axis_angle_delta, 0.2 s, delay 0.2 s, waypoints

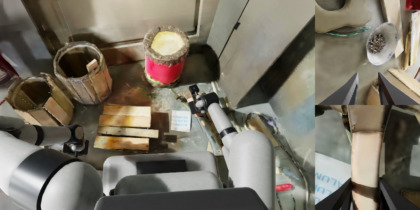R 458 -212 54, 32 10 -94, 26 -97 -1, 34. L 250 409 110, 1 60 -80, 1 80 60, 27. Camera 14 21 990, 45 -3 -89, -7 -100 0

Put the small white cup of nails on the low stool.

right position: 0.5 -0.3 0.7; rotation: -0.52 -0.84 -0.14 0.6; gripper: 0.0
left position: 0.0 -0.2 -0.1; rotation: -0.94 -0.26 0.24 0.6; gripper: 2.6
